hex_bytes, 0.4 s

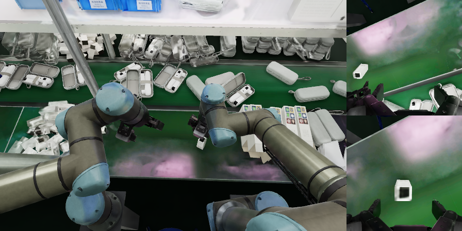R 136 862 405, 1 100 1, -88 0 48, 88. L -95 691 374, 13 94 31, -91 0 41, 87. Camera 964, 0 86 50, 100 0 0

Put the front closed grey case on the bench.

7F38087D58157688000007FB8337BD7F57FF7EC00B
